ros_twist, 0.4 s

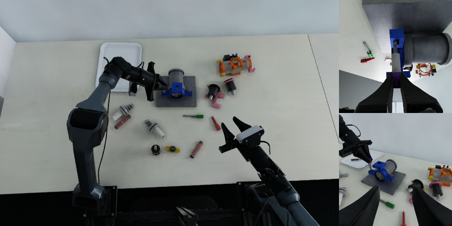R 234 -184 209, 88 41 -23, 42 -91 -2, 43. L 425 42 116, -2 -71 -70, 100 -3 -1, 12. Camera -5 42 993, 34 -2 -94, -3 -100 1

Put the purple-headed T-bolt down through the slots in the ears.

right_twist: {linear: {x: 0.000, y: 0.000, z: 0.000}, angular: {x: 0.00, y: 0.00, z: 0.00}}
right_gripper: {position: 0.042}
left_twist: {linear: {x: 0.001, y: -0.001, z: -0.001}, angular: {x: 0.00, y: 0.00, z: 0.00}}
left_gripper: {position: 0.000}
